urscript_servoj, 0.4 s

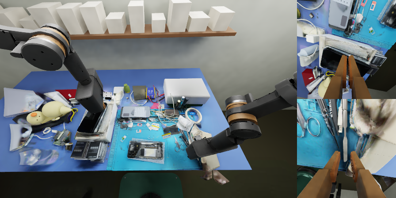R joints 57 96 110 116 -58 16 62, 313 -212 32, 0 0 -100, 20 -98 0, 15. L joints -65 74 28 -108 -127 68 1, 474 207 168, 0 0 -100, -97 -26 -1, 2. Base. Camera 231 -2 538, 60 2 -80, 0 -100 -2
servoj([0.9946, 1.6669, 1.9169, 2.0326, -1.0172, 0.2710, 1.0745]) # right
rq_move(201) # right
servoj([-1.1379, 1.2893, 0.4936, -1.8792, -2.2122, 1.1914, 0.0194]) # left
rq_move(248) # left
set_base([0.000, 0.000, 0.0000])

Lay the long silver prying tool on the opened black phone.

servoj([0.9873, 1.6780, 1.9077, 2.0305, -1.0234, 0.2559, 1.0759]) # right
rq_move(202) # right
rq_move(249) # left
set_base([0.000, 0.000, -0.0005])
